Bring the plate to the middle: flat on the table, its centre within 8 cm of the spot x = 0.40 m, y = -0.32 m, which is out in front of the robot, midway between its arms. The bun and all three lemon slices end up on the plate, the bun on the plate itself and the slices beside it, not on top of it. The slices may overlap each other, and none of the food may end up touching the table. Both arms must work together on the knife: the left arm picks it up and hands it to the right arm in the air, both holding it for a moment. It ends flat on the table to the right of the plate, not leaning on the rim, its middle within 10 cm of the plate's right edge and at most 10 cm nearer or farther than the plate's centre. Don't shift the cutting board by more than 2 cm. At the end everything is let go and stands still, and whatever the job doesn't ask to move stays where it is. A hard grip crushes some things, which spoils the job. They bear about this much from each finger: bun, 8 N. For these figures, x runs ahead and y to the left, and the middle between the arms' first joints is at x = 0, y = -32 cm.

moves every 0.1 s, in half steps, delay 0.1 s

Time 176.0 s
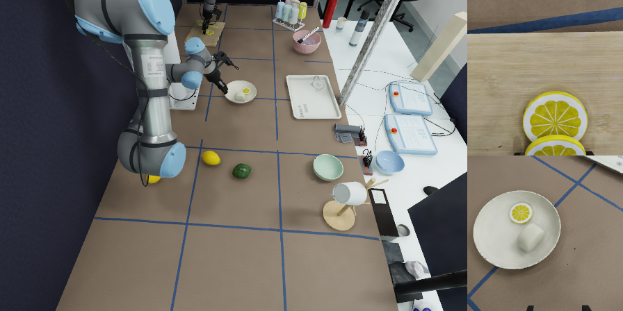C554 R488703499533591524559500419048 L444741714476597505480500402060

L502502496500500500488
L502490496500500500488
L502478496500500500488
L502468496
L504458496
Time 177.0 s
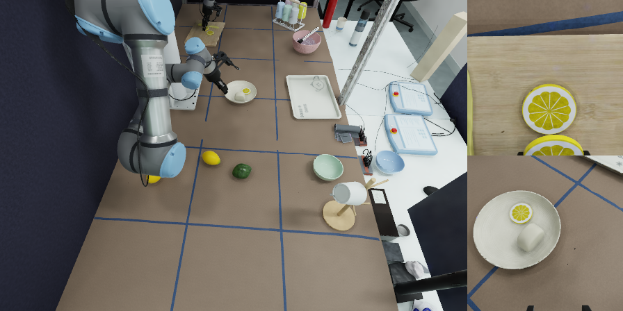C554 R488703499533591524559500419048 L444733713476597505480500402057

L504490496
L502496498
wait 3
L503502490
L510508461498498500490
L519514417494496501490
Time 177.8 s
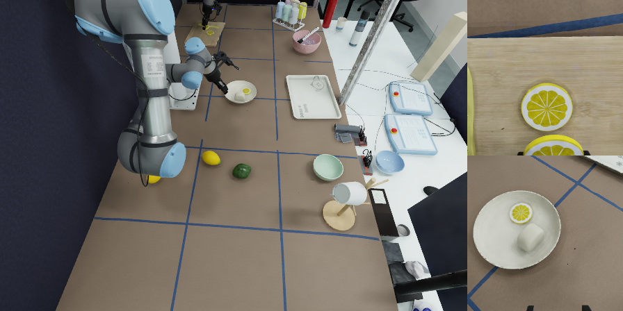C554 R488703499533591524559500419048 L445732712476597505480500402057

L532518361490496501490
L551514309488494501490
L572498266484494502490
L563492308486494502490
L578470288484494502490
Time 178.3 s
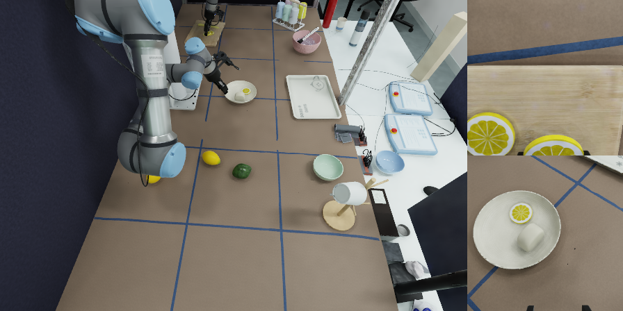C554 R488703499533591524559500419048 L451734688475597499483495402057

L595444274482494502490
L580448318486496502490
L594422302484496500490
L602394297482496498490
L582410340484498498490
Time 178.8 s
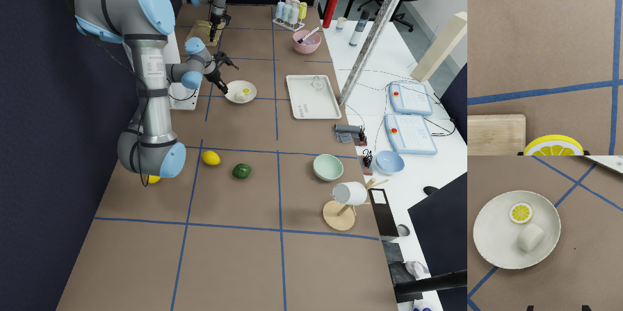C554 R488703499533591524559500419048 L463728661475596492486488402057

L586388337482498498490
L583374346482498498490
L582366354482498498490
L572370373484498498490
L555394403488500497490
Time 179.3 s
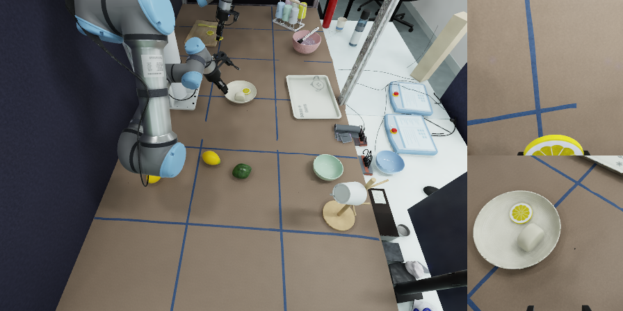C554 R488703499533591524559500419048 L477709634476595482487478403057

L535428438492500499490
L520456463
L510476479
L505488489
L501494494
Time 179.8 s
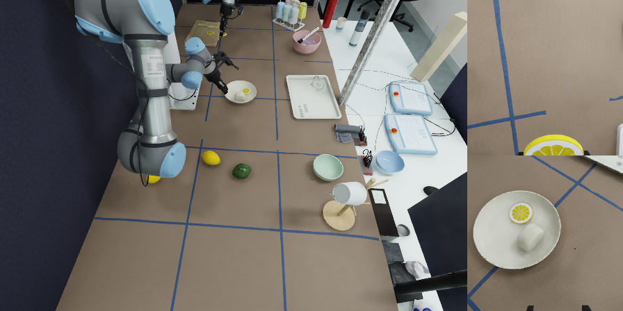C554 R488703499533591524559500419048 L481700627477595479487475404057

L502498496
hold
hold
hold
hold
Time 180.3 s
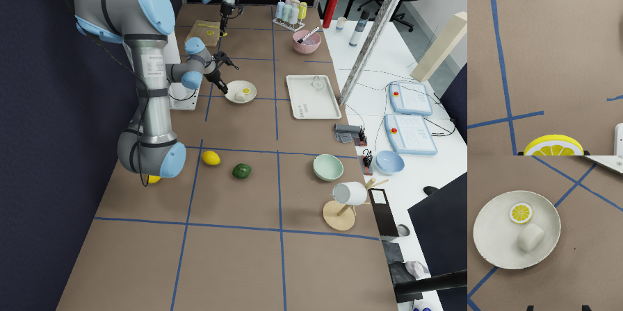C554 R488703499533591524559500419048 L482699626477595478487475404057

L504508496
L516526484502498500490
L534552464506498499490
L555582437508496501490
L574608407512496501490
L590626373516496502490
L600636340518496502490
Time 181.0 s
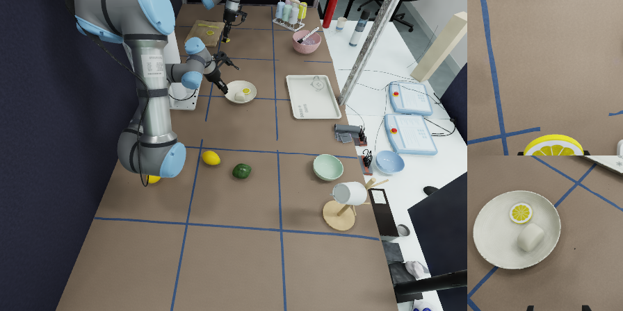C554 R488703499533591524559500419048 L489710618477596481488478403057

L603636307520494502490
L579602342516496502490
L572592323518496502490
L567578307518496502490
L564568281520496502490
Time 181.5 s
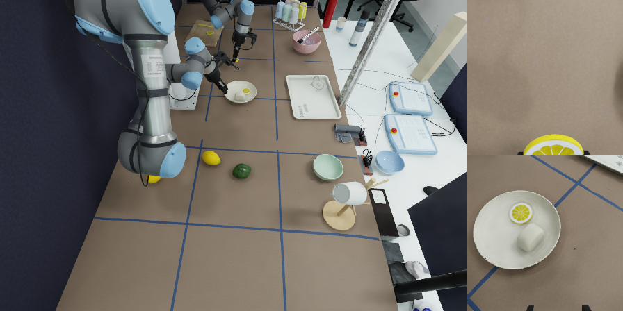C554 R488703499533591524559500419048 L503727592476597490491487401057

L556554268520496502490
L544536270518496502490
L532518289518498502490
L520506321514498500490
L511498366512498501490
